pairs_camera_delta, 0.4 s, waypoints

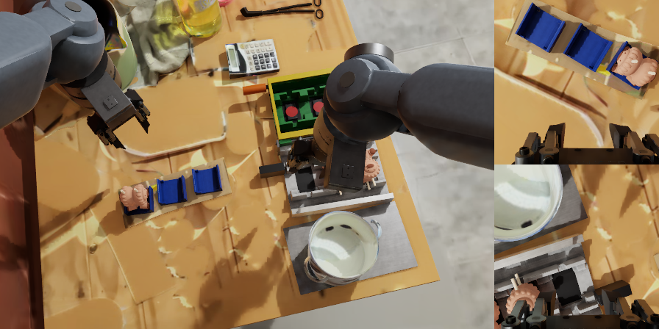R 105 15 814, -11 31 95, -98 -17 -6, 47. L -204 -48 847, 7 35 94, -78 60 -17, 47. Camera 868, -7 -35 -93

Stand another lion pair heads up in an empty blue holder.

R: position x=+61 y=+3 z=+2 rotation rx=+12.2 ry=+4.3 rz=-18.2 grip=+1 | L: position x=+0 y=+0 z=+0 rotation rx=+0.0 ry=-0.1 rz=-0.1 grip=+1
